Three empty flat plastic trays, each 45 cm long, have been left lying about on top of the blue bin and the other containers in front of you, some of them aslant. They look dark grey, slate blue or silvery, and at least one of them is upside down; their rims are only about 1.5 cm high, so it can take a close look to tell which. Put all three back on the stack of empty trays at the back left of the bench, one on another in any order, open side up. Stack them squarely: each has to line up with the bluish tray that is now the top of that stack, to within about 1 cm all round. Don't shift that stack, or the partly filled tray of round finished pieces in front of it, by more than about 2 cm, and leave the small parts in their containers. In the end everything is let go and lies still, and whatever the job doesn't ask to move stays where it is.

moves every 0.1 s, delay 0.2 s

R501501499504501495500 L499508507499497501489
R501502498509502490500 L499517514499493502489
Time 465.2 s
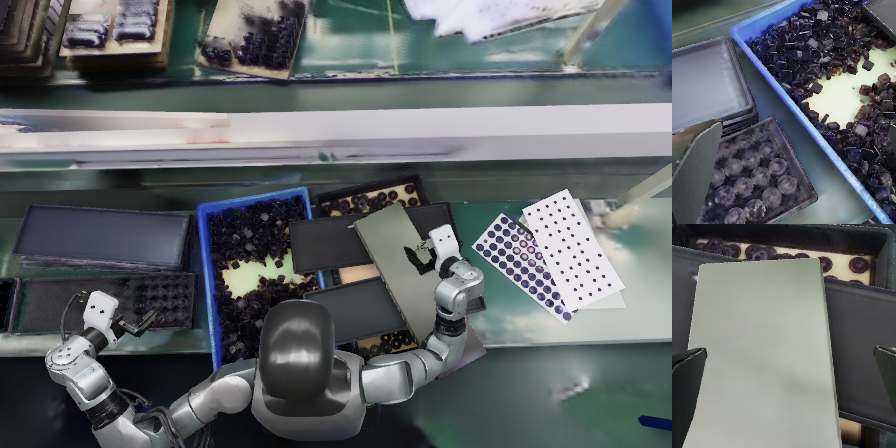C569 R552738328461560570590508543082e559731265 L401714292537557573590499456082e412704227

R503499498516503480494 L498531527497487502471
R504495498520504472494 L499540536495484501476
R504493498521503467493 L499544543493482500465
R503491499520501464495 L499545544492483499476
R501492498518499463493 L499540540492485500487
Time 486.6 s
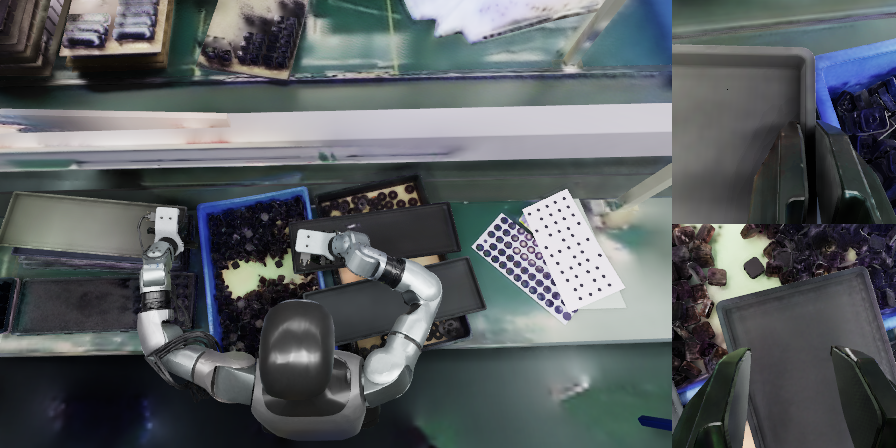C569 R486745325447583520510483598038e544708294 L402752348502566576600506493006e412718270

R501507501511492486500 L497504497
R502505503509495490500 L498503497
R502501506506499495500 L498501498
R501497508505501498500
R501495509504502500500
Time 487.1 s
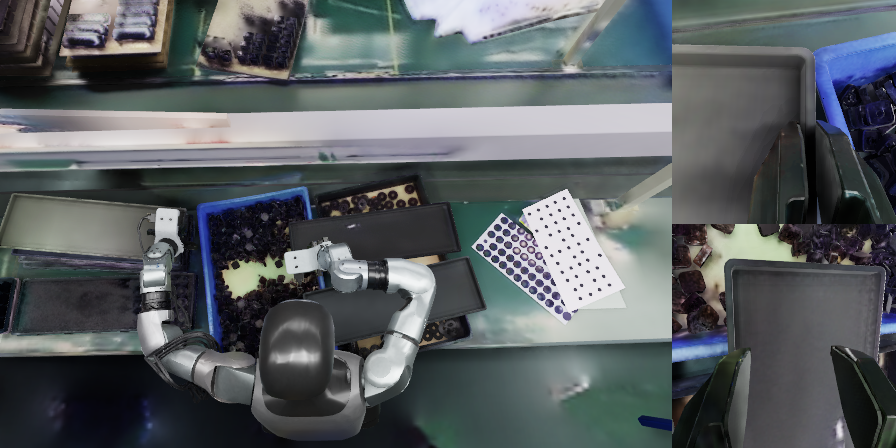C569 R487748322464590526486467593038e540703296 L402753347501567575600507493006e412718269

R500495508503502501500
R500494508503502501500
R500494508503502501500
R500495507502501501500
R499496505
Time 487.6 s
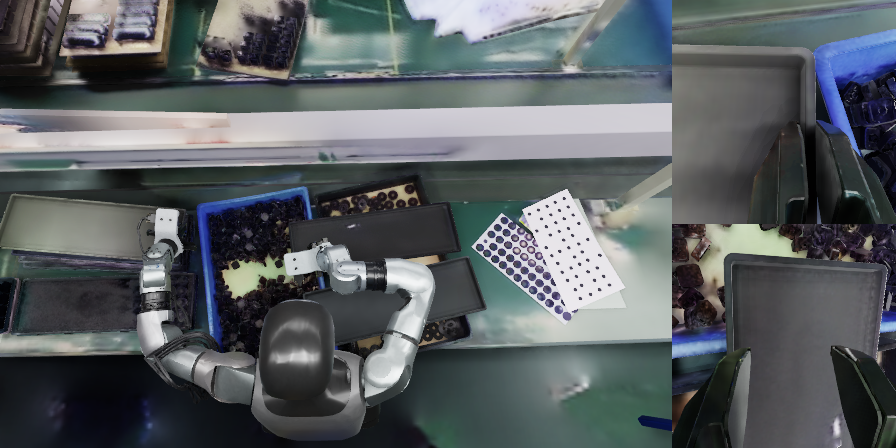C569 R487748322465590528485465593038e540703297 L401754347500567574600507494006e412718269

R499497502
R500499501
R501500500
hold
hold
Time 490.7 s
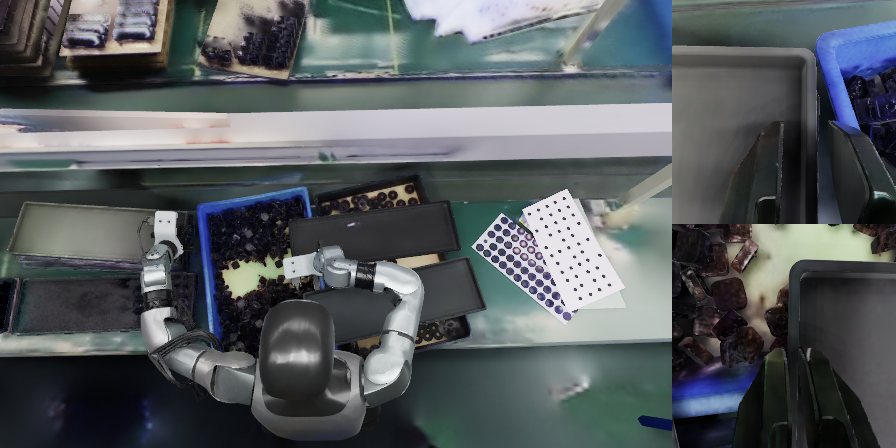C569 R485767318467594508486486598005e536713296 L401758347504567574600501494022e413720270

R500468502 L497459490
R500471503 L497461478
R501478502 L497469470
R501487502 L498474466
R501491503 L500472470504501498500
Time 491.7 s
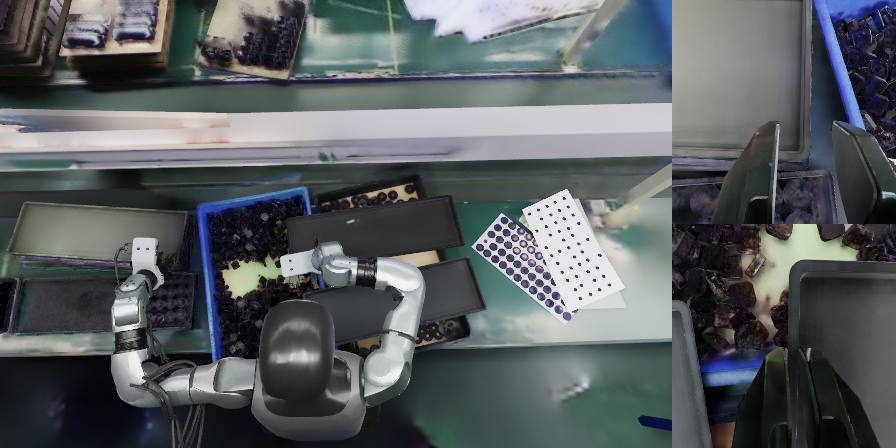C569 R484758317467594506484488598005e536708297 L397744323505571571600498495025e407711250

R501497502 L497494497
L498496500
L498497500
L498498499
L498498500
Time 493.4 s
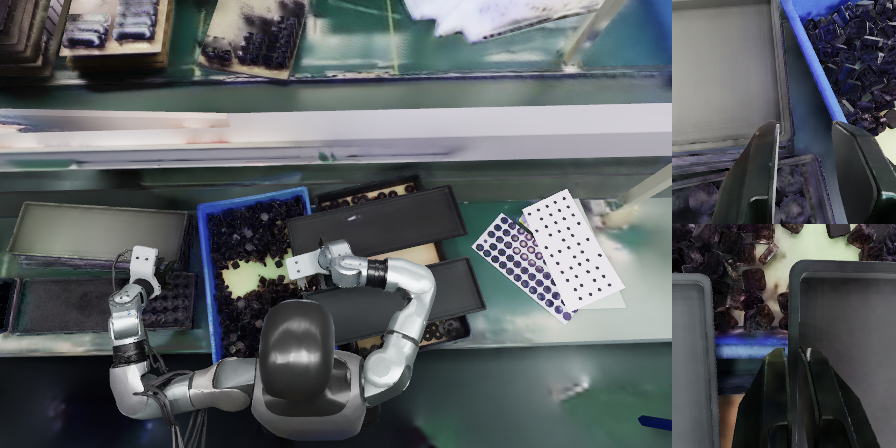C569 R489753314466594503473487595005e542704295 L403742319518567572597499477025e407712244

R522504463499465500497 L559502486506536497506
R522504464500465500497 L561501485506536496506
R520504468500469500497 L561500484507535496505
R517503472500472500497 L560500482508535496500
R512503479499479500497 L559499480508535497500
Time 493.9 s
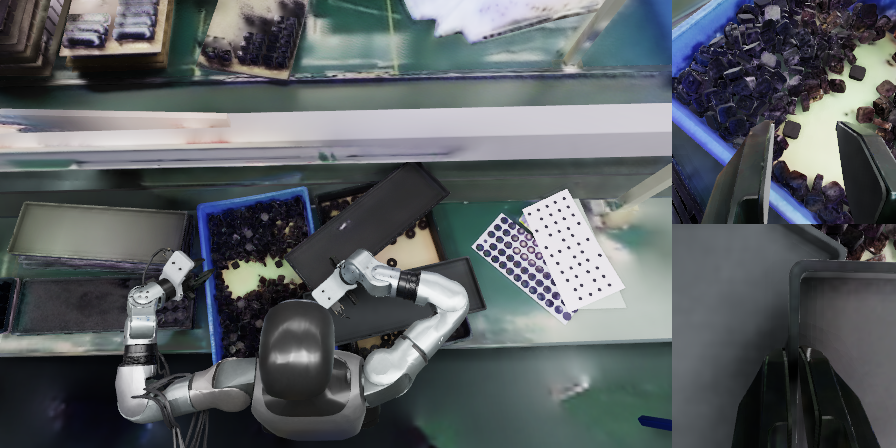C569 R501753301467594487433487573005e556701287 L428741316557558558571501430031e407713244

R508503485499485500497 L559499479508535498500
R504503491499492500497 L557499477508535500500
R503503495499497499497 L556499475508535501500
R502503497 L553500472508535503500
R502503498 L552502470507534504500
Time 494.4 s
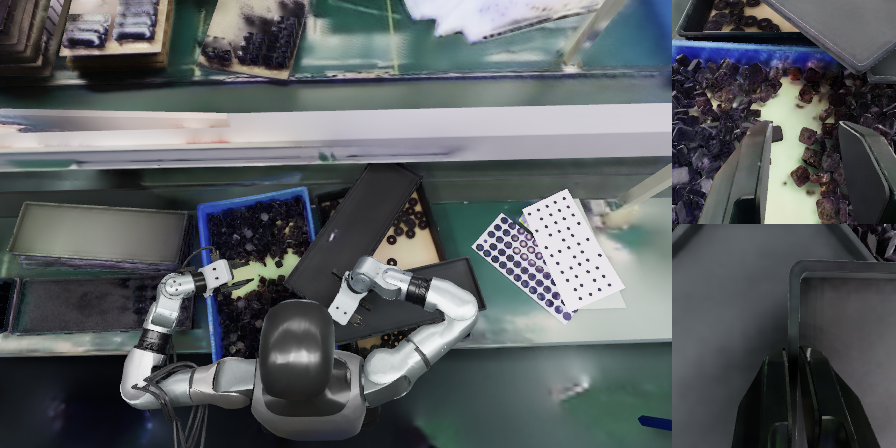C569 R505752295471593480417486553005e559700283 L454738310581551529525515404032e407714251

R501503498 L549505468505534506500
R501503498 L547507467504533508500
R501503498 L540511468502529510500
R500502498 L533512471501526510500
R500502499 L521513478500519508500
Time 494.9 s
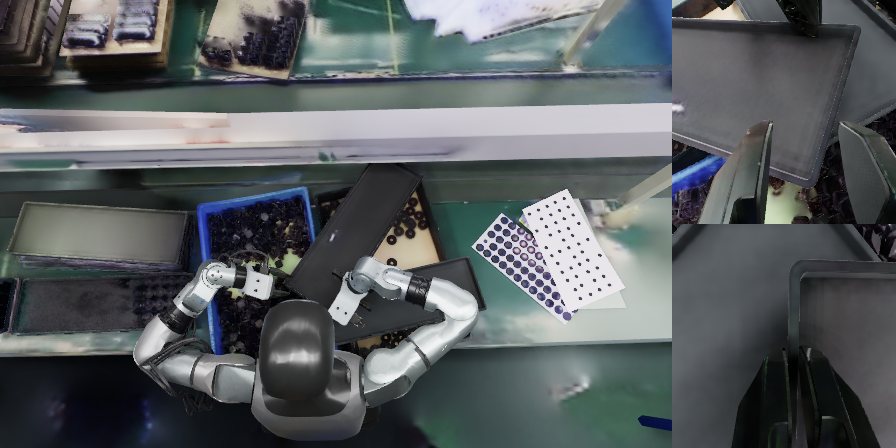C569 R505753295471594479417486553005e559700283 L477735300582556494472531409032e410717266

L514512485500514506500
L506509491499507504500
L504504495499504502500
L502502497
L502500497
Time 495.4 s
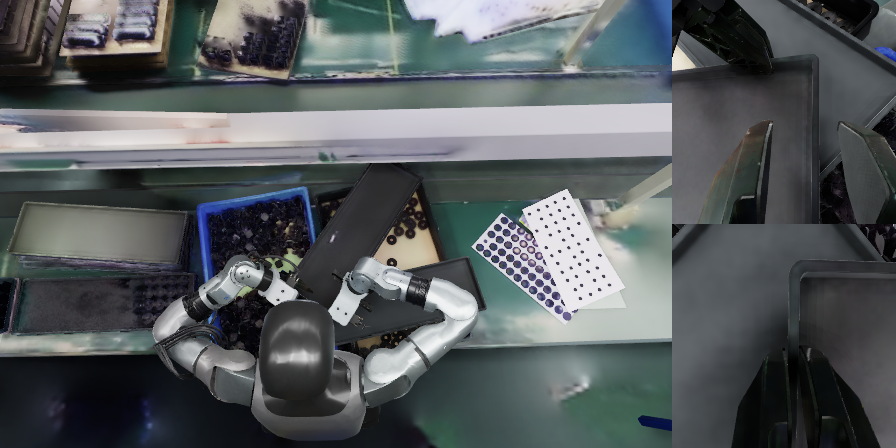C569 R505753294472594479416487553005e559701283 L485739294574564477450528418032e416721276

L503500497
L503500497
L502500498
hold
hold
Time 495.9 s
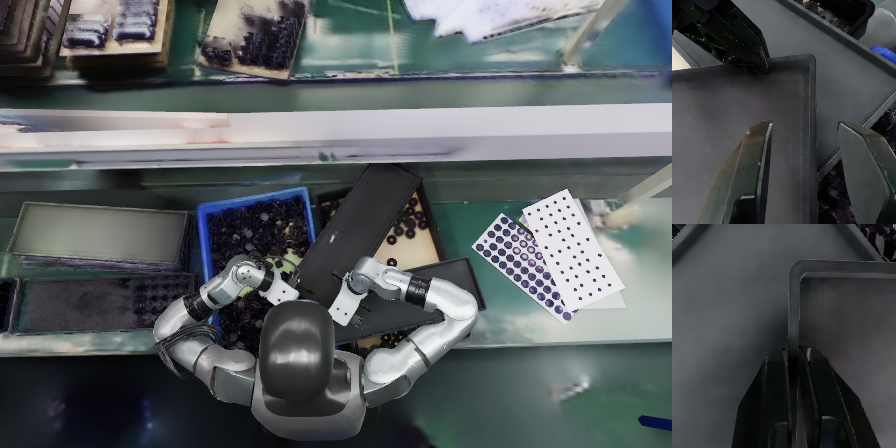C569 R505753294472593478416487553005e559701283 L486739293573564476449527419032e416721276

hold
L505505497
L509511495
L513518493
L514522492499500502500
L510524494
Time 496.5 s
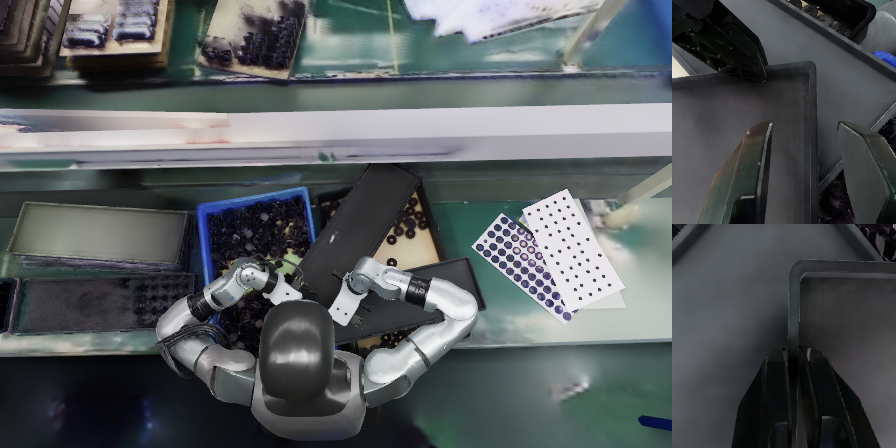C569 R505753294472593478416487553005e559701283 L488741292573564475448528419032e417723277

L505524496
L501521499
L501516499
L501511500
L501508499
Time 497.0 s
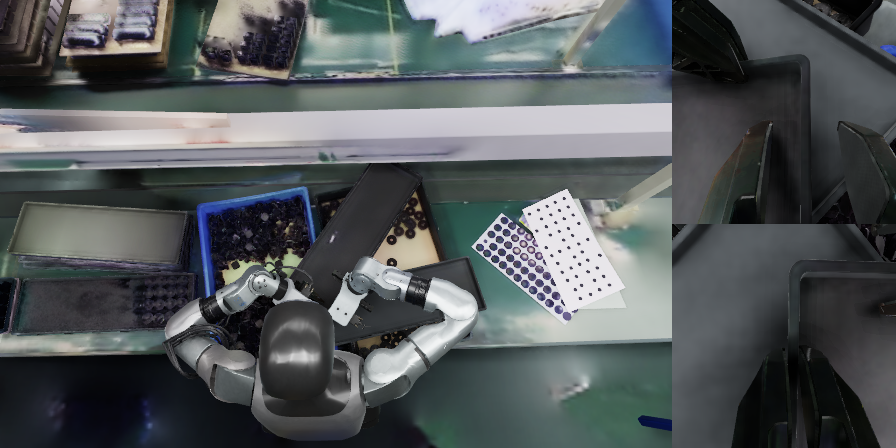C569 R505753294472593478416487553005e559701283 L492751290572565475448526419032e419727276

L500505499500500500468
L500503499500500500468
L499502498499500500482
L498503498499500501491
L498503498499500501491
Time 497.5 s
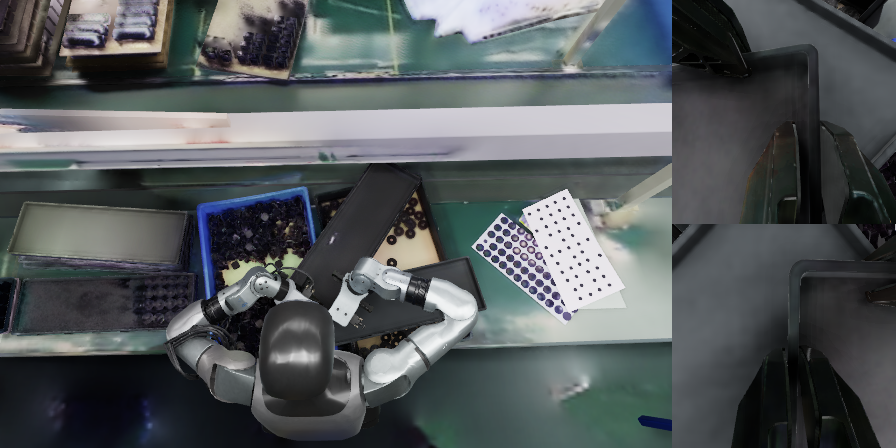C569 R505754294472593478416487553005e559701283 L492752291573564476449529419010e420728276

L498503498499500501492
L498502498
L498502499
L498502499
L499502499
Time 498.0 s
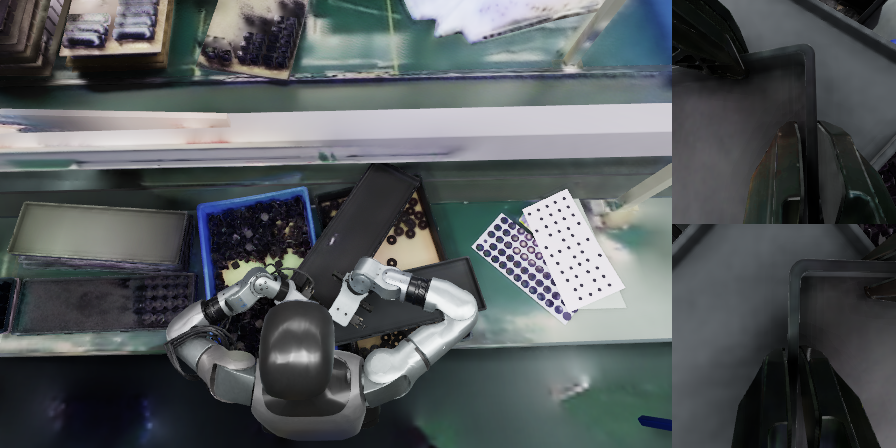C569 R505754294472593478416488553005e559701283 L493752290573564476449529419008e420729276

L499501499
hold
hold
R500499501500500501524
R500499500500500501524
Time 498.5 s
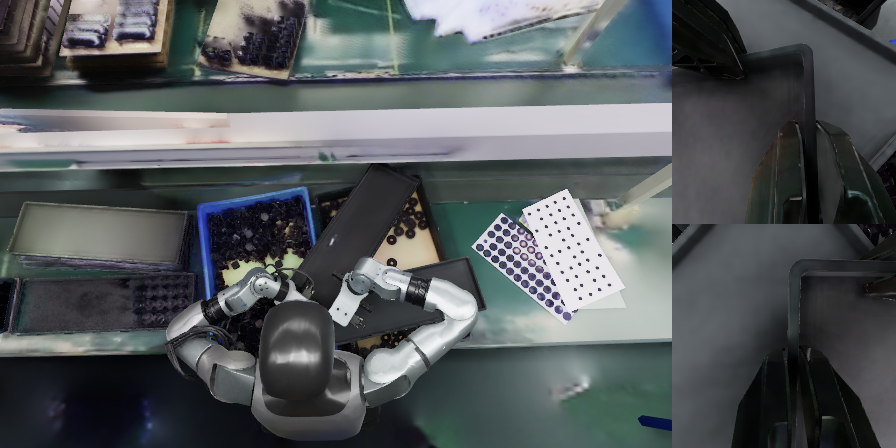C569 R505754294472593478416488553005e559701283 L492752290573564476449529419007e420729275

R501501498499500499516 L503496501501500498495
R501502497 L505495502502500497495
R502502497 L504495502502500497495
R501502497 L503496501
R500502497 L502497501
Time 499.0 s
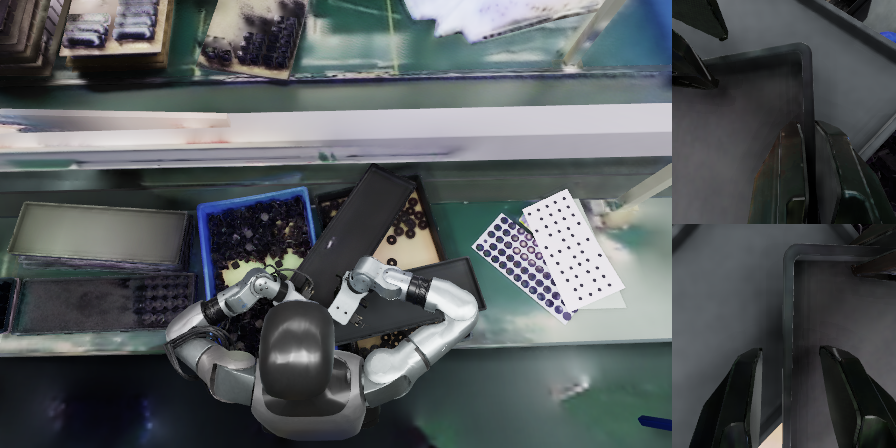C569 R505753295471594480417485554027e559701283 L491754290571566475448525418006e419729275

R500501498 L501498501
L501499501
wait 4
R500494500
R500487500
R499480500
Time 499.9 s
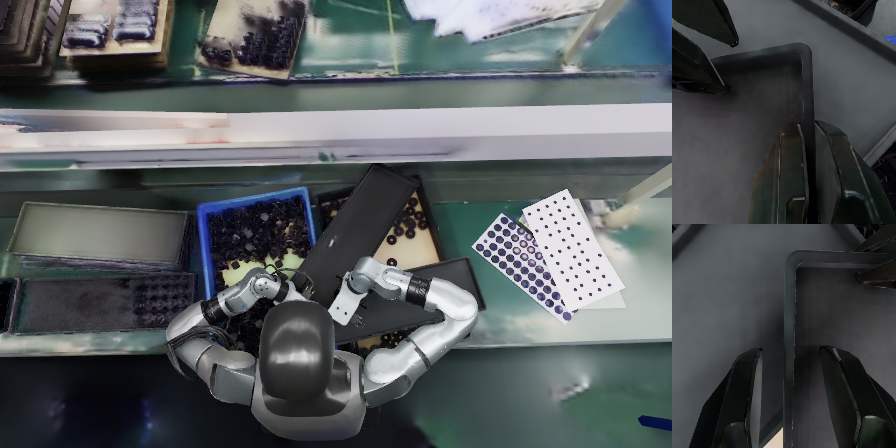C569 R505753294472594479417487553027e559700282 L492753290572565475448527419006e420729275

R499476501
R510479502493509506505 L499501510503495502495
R520483503486517511505 L499501520507490504495
R523495505482523515500 L488500538511479504495
R518503506481523516500 L477499551513471504495
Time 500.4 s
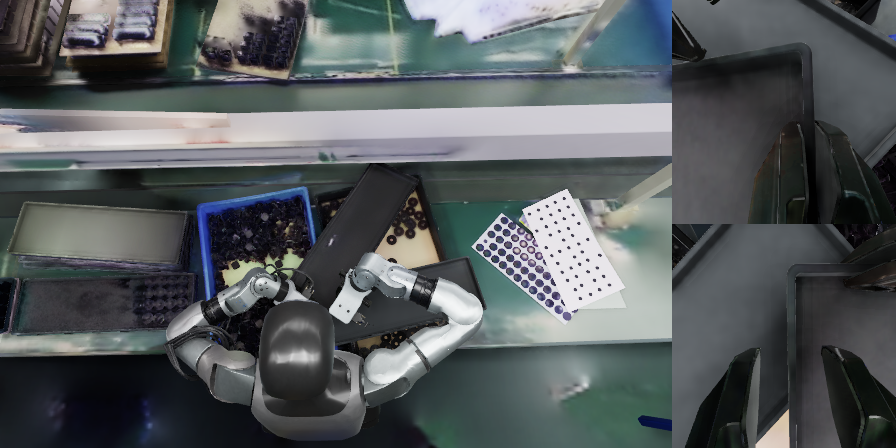C569 R508746294468592475420488559030e561698280 L492753291572566479450528418006e419728275

R514507508481525515500 L464495556509465502495
R511506511481526514500 L458490554506464500495
R509503511479527512505 L450486550503463499495
R508500512477526511505e500503501 L447483549502462499495
R505497512478523509500e498502505 L442482546501463500495
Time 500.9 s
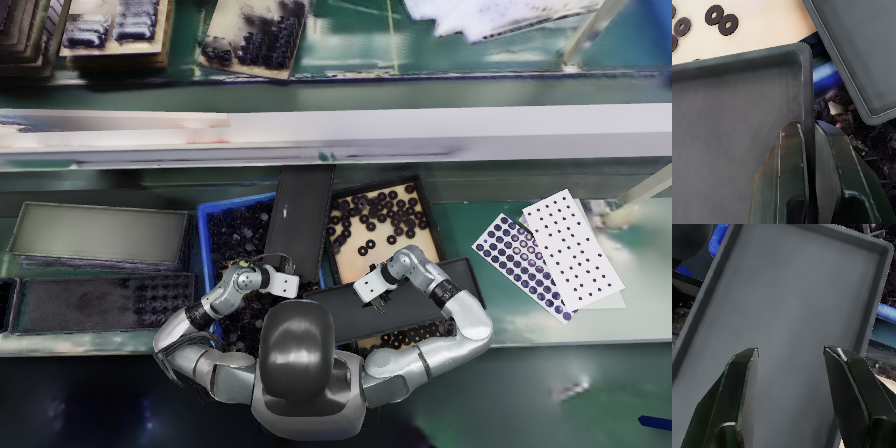C569 R515750295442573465449500586032e565701273 L478752311569570519489537408006e415725270

R504496512479520506500 L440483543501463500495
R501499511484514504500 L436485540500464500495
R499501511488510503500 L434486538501464500495
R499500508494506502500 L431488535501464500495
R500498505498504501500 L429490532501464500495
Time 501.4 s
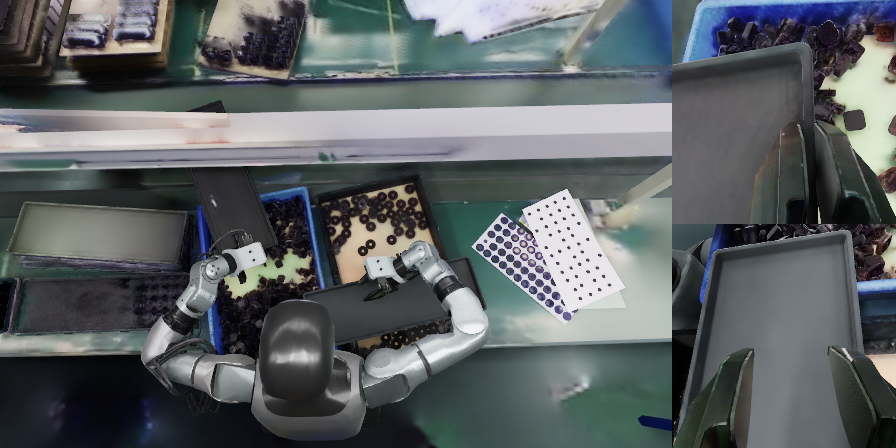C569 R516750299426557464474525593035e564703275 L453746329549569553539537415006e411721265

R500497504 L427493529500463501495
R500497504 L426495528500463501495
R501497504 L426500525501462501495
R500497503 L425506521500461501495
R501497503 L437511514499465501495
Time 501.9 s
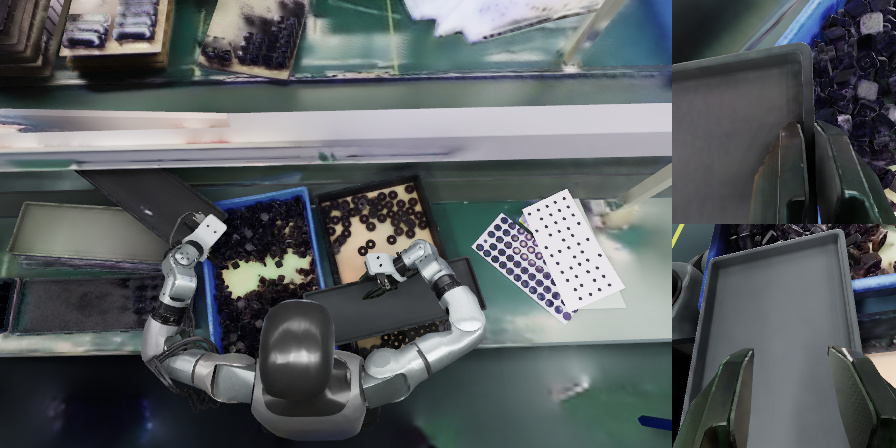C569 R516751300425555464477529593035e564704276 L424743342516568571577537447006e412721267

R501498502 L446513510499469502495
L465515503498478502495
L476512500498483502495
Re499495502 L487505498499491503495
Re499495502 L491499499500495503495
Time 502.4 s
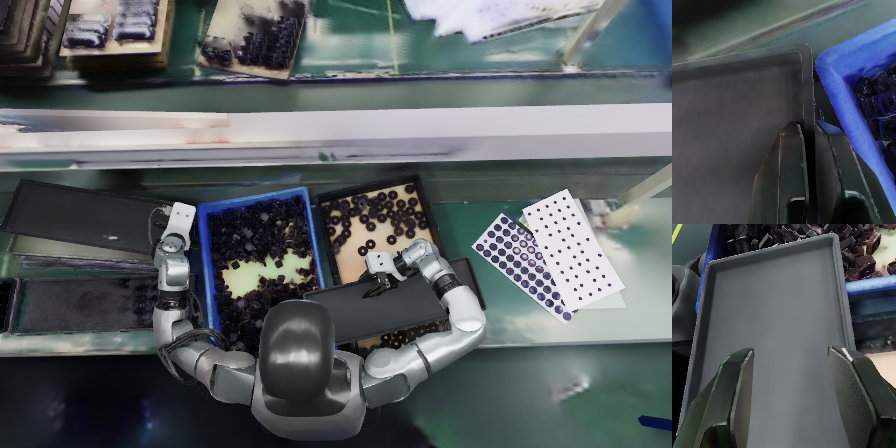C569 R516750301424555465478528593035e564704276 L403749347485569571592535485006e415724273

L492496499500498503495
R500502499 L494497499
L495497499
L495496499
L496497499
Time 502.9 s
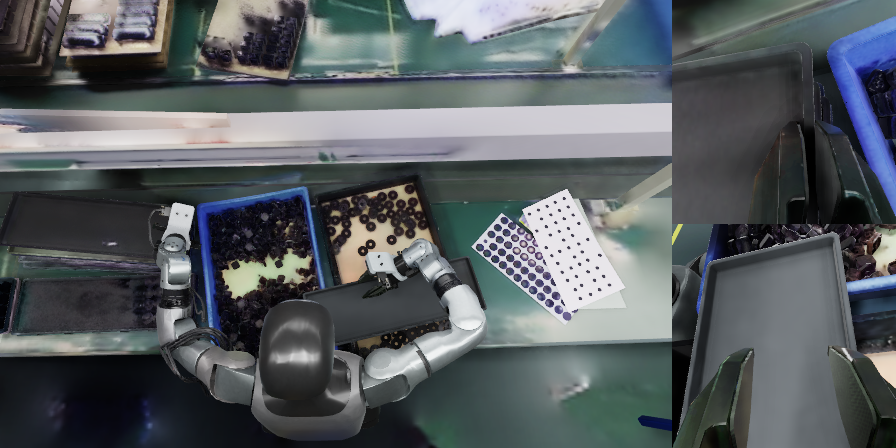C569 R516750301424555465478528593035e563703277 L402750347481569570593535490006e416725274

L497498500
hold
hold
hold
hold
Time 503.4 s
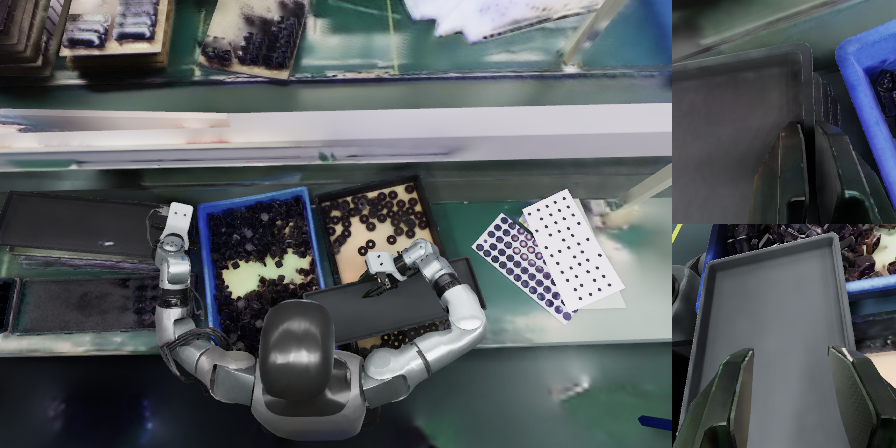C569 R516750301424555465478528593035e563703277 L401749347480569569592537490006e416725274

hold
R497507504504500501500 L500505499500499499495
R493513507508500501500 L500510499500499497495
R490521511512499501500 L500512499500499496495
R489525512514499501500 L500511500500500497495
R489526513515499501500 L501509500500500497495
R489526513515500501500 L501508500
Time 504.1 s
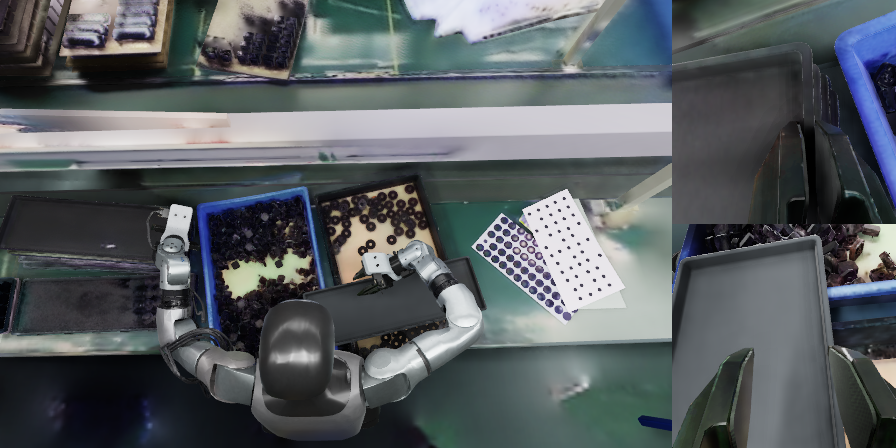C569 R513754304422556471477518596035e562706278 L400752346481570569593535491006e416726273

R492524508510499500500 L501506500
R496523503505499500500 L501505500
R499520500 L501503500
R500518498 L501503500
R501513498 L501502499
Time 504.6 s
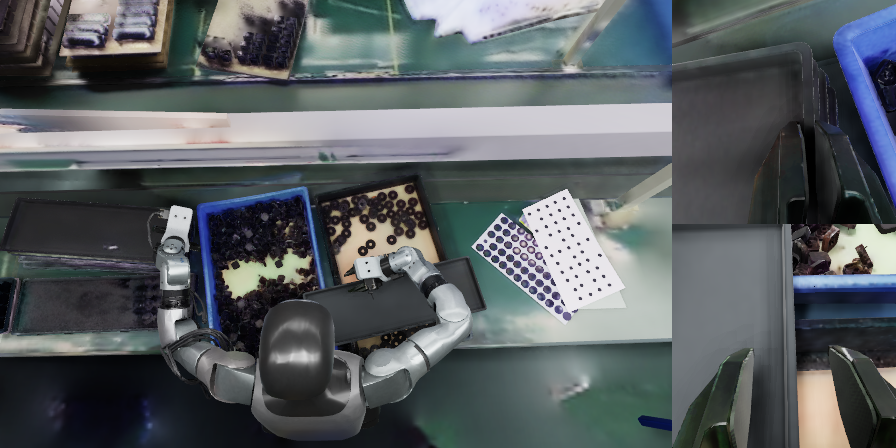C569 R508765308420557480477503597035e560713280 L400754347482570569594534491006e417726273

R500510497 L501502499
R501506497499499499465 L502502499500500499517
R500506497499500498464 L502501500500500499517
R500505499500501498479 L502502500500500498512
R500505501500502498487 L502503499
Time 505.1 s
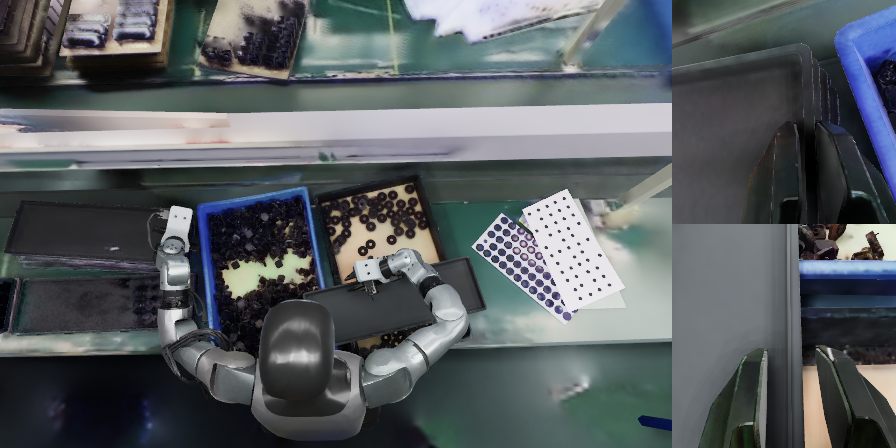C569 R508767307421557478475503597018e558715280 L400754347481569570594534491015e417727273

R500506501500502498487 L501503499
R501506501500501498488 L502503499
R500506500 L502502499
R500505500
R500505500
